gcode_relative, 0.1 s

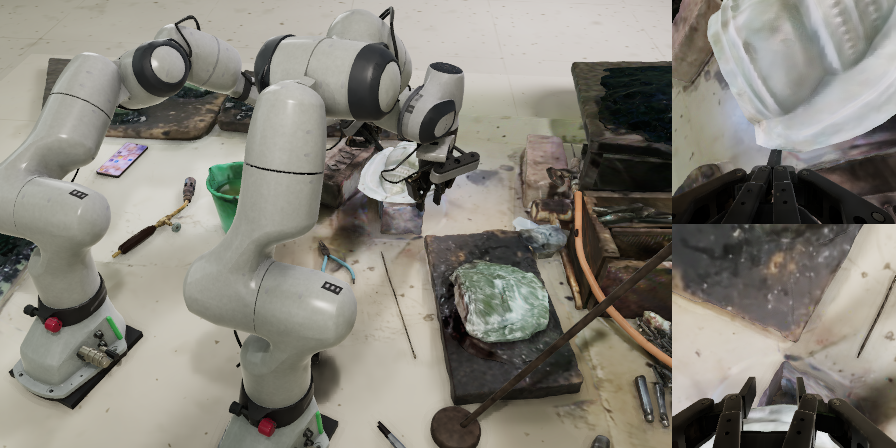R 629 -269 102, 0 2 -100, -84 55 1, 45. L 797 -64 104, 30 -48 -82, -80 34 -49, 1. Camera -484 -583 1000, 68 34 -65, 45 -89 0

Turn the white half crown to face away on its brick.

T1 G91 G1 X-0.3 Y0.0 Z0.0 A0.0 B0.0 C0.0 S44.8
T2 G91 G1 X0.0 Y0.0 Z0.0 A0.0 B0.0 C0.0 S0.4
